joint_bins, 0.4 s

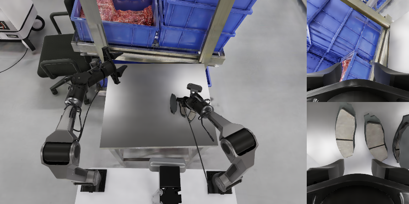R joints 26 106 -68 -25 44 59, 382 -182 60, 41 -15 -90, 29 96 -2, 48. L joints -1 94 -78 -79 39 -31, 457 167 314, 74 -63 -23, -46 -23 -86, 56. Camera -81 36 948, 47 -1 -88, 1 -100 2

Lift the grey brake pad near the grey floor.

120 129 129 139 133 122 140 128 128 128 128 128 128 168
